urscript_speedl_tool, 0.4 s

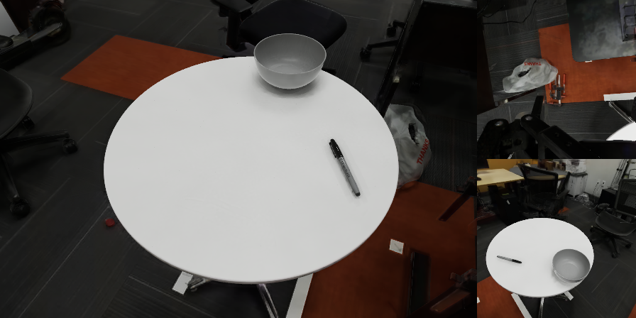R 470 147 494, 35 93 9, -50 27 -82, 88. Camera 492, -3 78 63, 100 3 0

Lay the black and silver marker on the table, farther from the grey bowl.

speedl(in_tool([-0.068, 0.097, 0.026, -0.12, -0.04, 0.28]), a=5)
rq_move(1)
